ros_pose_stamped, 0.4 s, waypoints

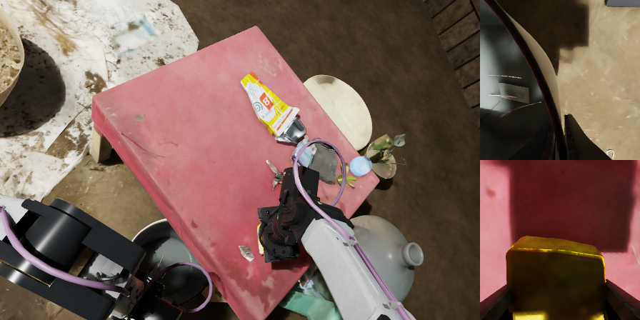R 288 -255 50, 17 -25 -95, -79 -62 2, 60. L 57 -136 -181, 15 -31 -94, -99 -10 -13, 5. Camera 1 3 698, 52 -13 -85, 47 -78 41
right_pose: {position: {x: 0.2875, y: -0.2548, z: 0.0498}, orientation: {x: 0.889, y: -0.432, z: 0.131, w: 0.075}}
right_gripper: {position: 0.0596}
left_pose: {position: {x: 0.0571, y: -0.1362, z: -0.1815}, orientation: {x: 0.724, y: -0.668, z: 0.162, w: 0.062}}
left_gripper: {position: 0.0053}

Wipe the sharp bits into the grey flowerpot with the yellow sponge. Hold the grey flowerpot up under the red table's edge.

right_pose: {position: {x: 0.2852, y: -0.2837, z: 0.0535}, orientation: {x: 0.874, y: -0.461, z: 0.133, w: 0.078}}
right_gripper: {position: 0.0494}
left_pose: {position: {x: 0.0551, y: -0.1363, z: -0.1824}, orientation: {x: 0.721, y: -0.672, z: 0.159, w: 0.061}}
left_gripper: {position: 0.0000}
